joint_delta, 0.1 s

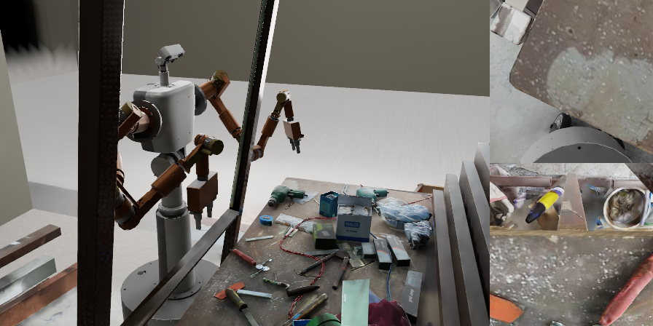R joints 139 -36 -108 -115 90 121 -121, 342 -454 174, 0 0 -100, -2 100 0, 84. L joints 40 105 -103 -113 16 144 -30, 451 419 169, 23 -3 -97, 48 -86 14, 75. Camera 934 -1678 875, -32 88 -34, 94 34 0

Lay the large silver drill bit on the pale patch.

L498506538578415442542485
